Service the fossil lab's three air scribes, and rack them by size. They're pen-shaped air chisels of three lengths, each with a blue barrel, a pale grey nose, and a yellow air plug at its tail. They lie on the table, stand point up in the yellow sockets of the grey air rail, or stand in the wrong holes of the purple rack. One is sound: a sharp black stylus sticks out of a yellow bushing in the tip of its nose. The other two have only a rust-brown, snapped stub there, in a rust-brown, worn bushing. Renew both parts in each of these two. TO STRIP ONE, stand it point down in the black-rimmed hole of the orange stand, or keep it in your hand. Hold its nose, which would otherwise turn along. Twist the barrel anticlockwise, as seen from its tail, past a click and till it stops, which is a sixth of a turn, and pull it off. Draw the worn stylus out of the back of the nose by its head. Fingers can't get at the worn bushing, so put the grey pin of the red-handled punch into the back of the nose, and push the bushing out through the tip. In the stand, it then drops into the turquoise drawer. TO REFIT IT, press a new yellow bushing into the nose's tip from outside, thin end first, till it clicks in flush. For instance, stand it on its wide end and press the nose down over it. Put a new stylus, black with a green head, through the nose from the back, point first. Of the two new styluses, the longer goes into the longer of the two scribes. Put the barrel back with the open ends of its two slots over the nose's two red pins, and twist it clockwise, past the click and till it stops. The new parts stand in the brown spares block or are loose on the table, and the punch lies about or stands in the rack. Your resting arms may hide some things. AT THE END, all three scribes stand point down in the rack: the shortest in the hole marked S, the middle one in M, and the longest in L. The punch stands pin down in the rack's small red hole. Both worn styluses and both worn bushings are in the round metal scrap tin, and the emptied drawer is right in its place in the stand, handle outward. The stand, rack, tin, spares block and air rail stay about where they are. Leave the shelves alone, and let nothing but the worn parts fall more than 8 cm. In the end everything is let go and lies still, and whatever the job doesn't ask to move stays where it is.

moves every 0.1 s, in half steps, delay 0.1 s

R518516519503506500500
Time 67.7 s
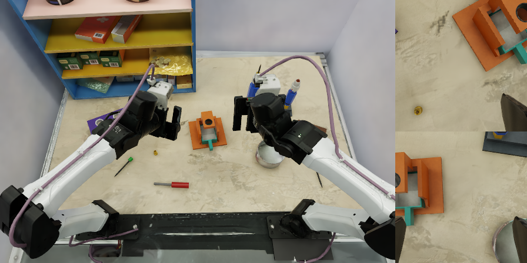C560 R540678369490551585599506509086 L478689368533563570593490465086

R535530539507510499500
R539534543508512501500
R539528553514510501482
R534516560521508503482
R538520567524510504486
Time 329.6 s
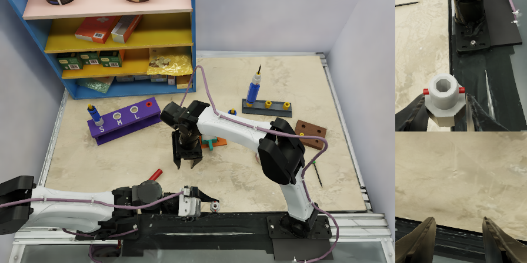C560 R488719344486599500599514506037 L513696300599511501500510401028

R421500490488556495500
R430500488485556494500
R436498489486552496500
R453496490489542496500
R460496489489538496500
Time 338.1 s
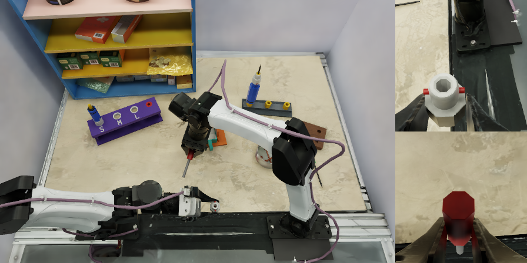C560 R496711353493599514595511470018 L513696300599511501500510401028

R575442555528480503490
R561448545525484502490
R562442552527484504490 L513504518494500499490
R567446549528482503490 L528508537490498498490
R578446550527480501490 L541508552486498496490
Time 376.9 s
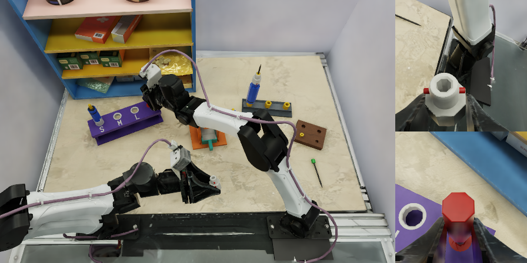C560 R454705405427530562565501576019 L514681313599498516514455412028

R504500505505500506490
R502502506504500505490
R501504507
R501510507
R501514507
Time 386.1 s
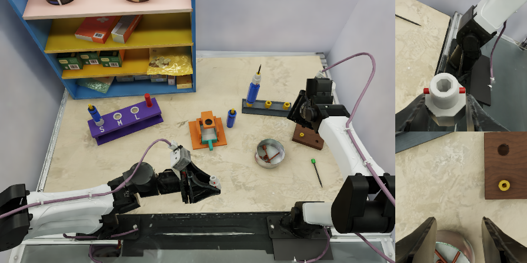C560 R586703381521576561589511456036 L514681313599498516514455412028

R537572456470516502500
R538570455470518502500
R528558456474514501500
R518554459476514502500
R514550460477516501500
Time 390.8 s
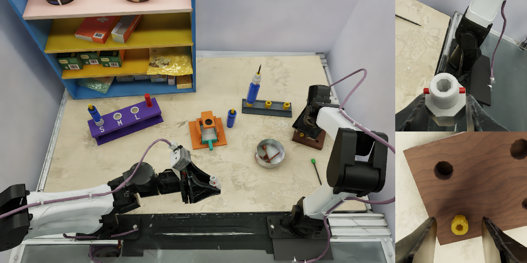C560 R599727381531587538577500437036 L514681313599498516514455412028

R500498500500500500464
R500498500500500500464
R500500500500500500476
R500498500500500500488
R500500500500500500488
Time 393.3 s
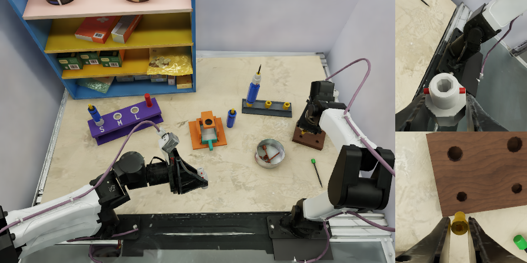C560 R595716378528584547587497451013 L504681319597512523525431432028

R414468472520452486490 L462526498444502518490
R429470481518462487490 L470522492453504513490
R431470480517468489490 L471520490458504512490
R434472477517472489490 L474518491459504511490
R426472471517472489490 L471514493461504509490
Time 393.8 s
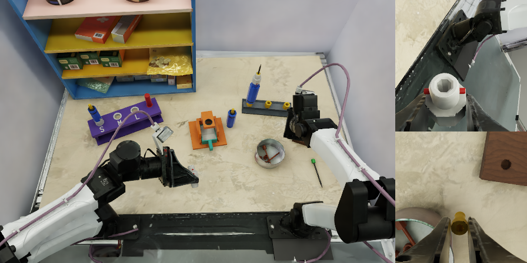C560 R580713372518578560597495478013 L498685322594526521533418454028

R448478478514480491490 L479506494470504507490
R450476477514484491490 L480510491470504507490
R449482473512486493490 L481512490467504507490
R434482461512482490490 L475516495462502508490
R443484466510486494490 L479512497470502507490
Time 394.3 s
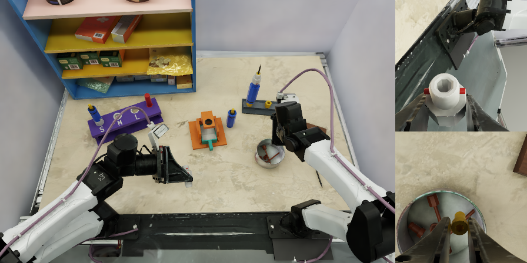C560 R567709367509573568600491496013 L494686323593533518537413469028

R452482467510492494490 L479512494468504506490
R451486466510494494490 L480512491467506507490
R439486458510490494490 L475514492462504508490
R448486465510492497490 L479510494468502506490
R456484469510496497490 L478512490468504506490
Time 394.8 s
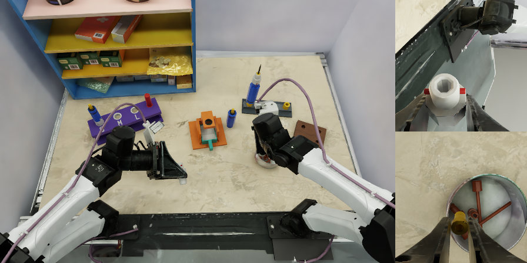C560 R552707361499569573598488512013 L490688326590540515542410486028

R453478472513496497490 L477512488468506506490
R436474464516492497490 L472514492464504507490
R444476474513492500490 L478510490473506505490
R446472480513496500490 L479512484471508503490
R442464483514496501490 L477510482469508503490
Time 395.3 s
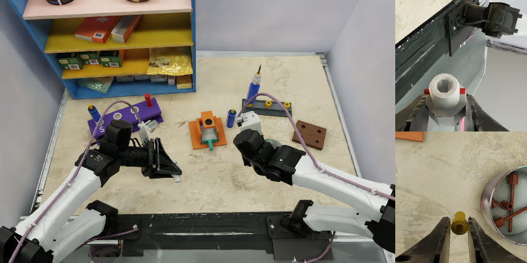C560 R541706353492566575596484524013 L486690328588547511547412503028

R425458476517492502490 L474512488464506504490
R434460480517494504490 L477510488471504503490
R439460483517496504490 L477510482470506502490
R439460483517496504490 L478508480467506501490
R420456476518492506490 L474508485463506502490
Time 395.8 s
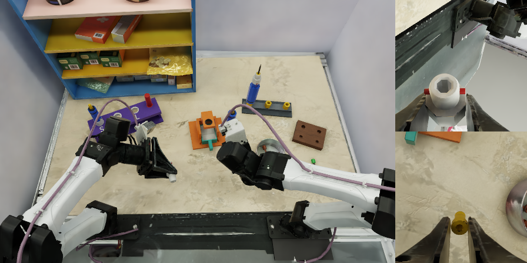C560 R530704348486562577593481533013 L482693330585552505551415517028

R432460481515494506490 L480506485469506500490
R432460481516494507490 L479506481467506498490
R431458482518494509490 L478504480467504498490
R414452475519488510490 L476504484463502500490
R425456482517492512490 L482500481467504498490
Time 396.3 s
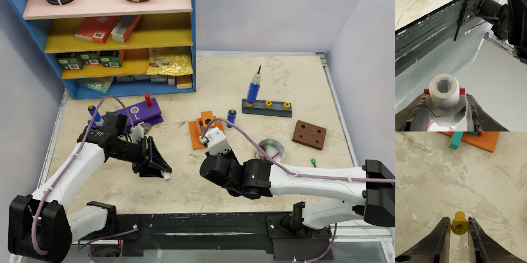C560 R518702341478559578588477542013 L478696332582557498555422531028

R423454483517492512490 L482502481466504497490
R421454480517490512490 L481502480463502497490
R406450472519486510490 L476504484460500499490
R421454477516488510490 L482500481466500497490
R422454479517486512490 L482500481466500497490
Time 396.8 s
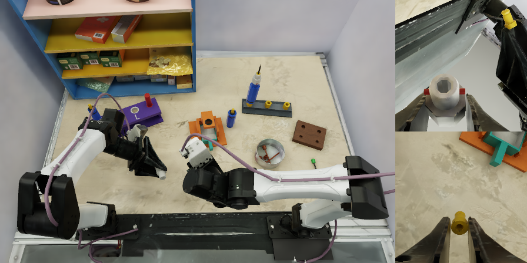C560 R504700335468554578583476551013 L474699334580559490557430543028

R421454480517484512490 L479502481463500500490
R406450472520480512490 L474504485457498502490
R417454475517484512490 L479502484464498501490
R416452474519482513490 L479504481463498502490
R416452474519480513490 L476504481461498504490
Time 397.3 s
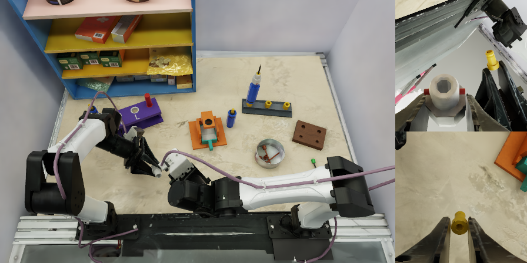C560 R491698330457549576576474560013 L470702336579559483557438554028

R403448469520476515490 L473508483454496504490
R391448463523468518490 L466512484445496506490
R393448462524464519490 L465512483444496508490
R412452469518468519490 L471506480451496504490
R424456477517464520490 L469506479447496505490
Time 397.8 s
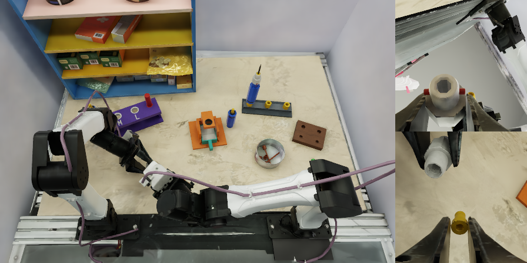C560 R477696326444541572565469569013 L465708339576559475558453566028

R436462483517462520490 L468504477445496506490
R452472486514468517490 L474498478449496504490
R465490495510478512490 L485490473460498499490
R470492504506486510490 L497478469469500497490
R473498512503494510490 L500472469475500495490
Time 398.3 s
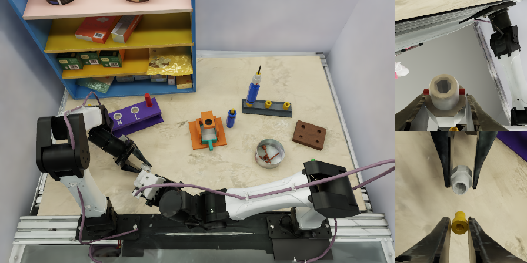C560 R469694323429532563554467578013 L460713341574559467559468574028

R477510514501496507490 L501472470475500495490
R481514508 L503474472476498494490
R482514507 L504474473478500495490
R485510507 L502478477481500495490
R484510508 L503482482483500496490
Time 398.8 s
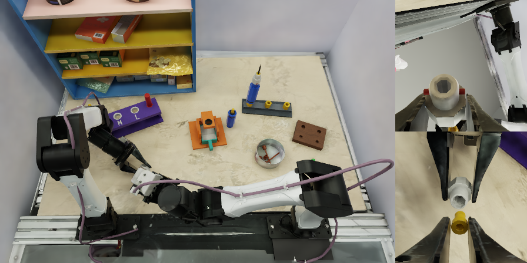C560 R466696326427530562553467578013 L460712339574557464559471575028

R487508506 L503486487489498496490
R490504503 L502490493493498498490
R492500499 L502494496
R493498498 L502496499
R494498499
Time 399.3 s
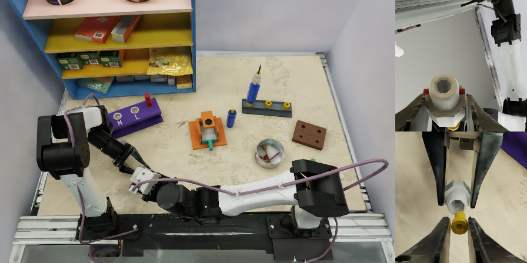C560 R465697327427530561553467579013 L460710337575554460559475577028

R494498499
R496500498
hold
hold
hold
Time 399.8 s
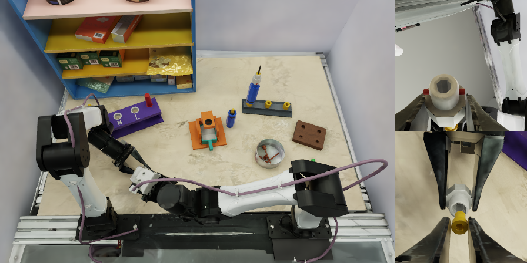C560 R464697327426529561553468579013 L460710337575553461558475577028

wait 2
R497504503
R494508508497500497490
R494508508
R495502507
R495494504
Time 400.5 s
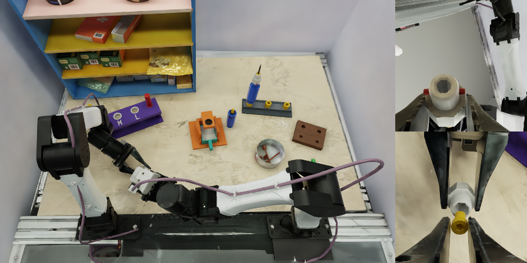C560 R464699328427530561553468579013 L460710337575553461558475578028

R494492502
R493494504
R490498506
R489500509
R488500510
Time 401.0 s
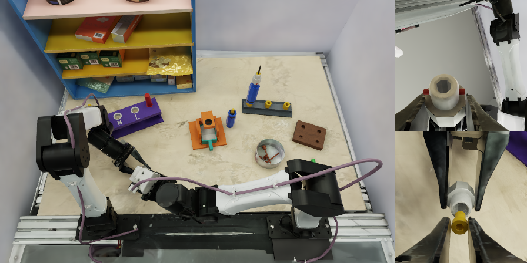C560 R464700328427530561552468579013 L460710338575554462558474577028

R488498510 L502498496
R488498510 L502496493
R500500500500500500490 L502494493
R500500500 L502494493
L501492492494500499490
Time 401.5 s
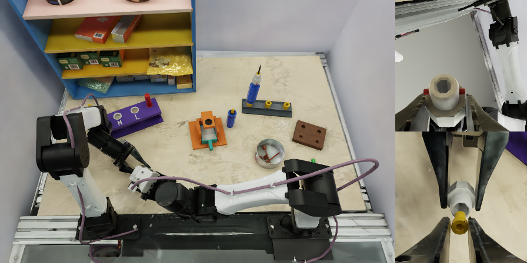C560 R464701329427530561553468579013 L460711338575555463558473577028

L502492493494502499490
R501494492 L502494493494502499490
R503490485 L502494493494500499490
R509484482 L502494493494500499490
R512480483 L502494493494500499490
R511480485 L502494496
R512484490
R512488495
R512490495 L501502504
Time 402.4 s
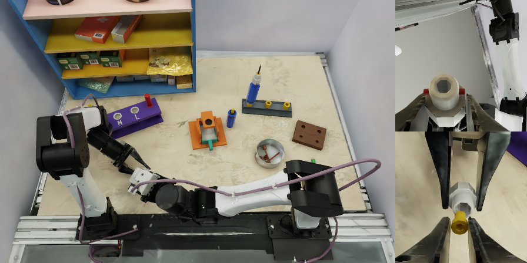C560 R463699327426529561553468579013 L460710337575553461558476578028

R512490495 L501504504
R512490495 L501504504
R510490497 L501504504
R507488499 L499504506
R503488500 L498506507
